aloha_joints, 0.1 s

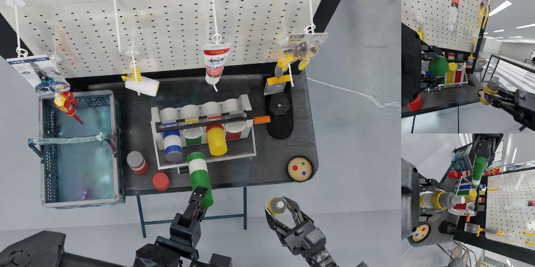R joints 4 -59 44 -106 -41 -13 -9, 410 -191 170, 80 52 -30, 54 -84 0, 44. L joints -71 34 -108 -130 34 66 44, 433 -2 260, 83 -41 -37, -43 -4 -90, 44. Camera 280 4 1603, 22 -1 -97, -4 -100 0
[-1.231, 0.586, -1.884, -2.261, 0.602, 1.151, 0.765, 0.41, 0.073, -1.026, 0.774, -1.843, -0.719, -0.231, -0.149, 0.41]

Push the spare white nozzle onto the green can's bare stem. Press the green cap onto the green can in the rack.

[-1.246, 0.592, -1.903, -2.240, 0.576, 1.104, 0.742, 0.00, 0.073, -1.026, 0.774, -1.843, -0.719, -0.231, -0.149, 0.00]
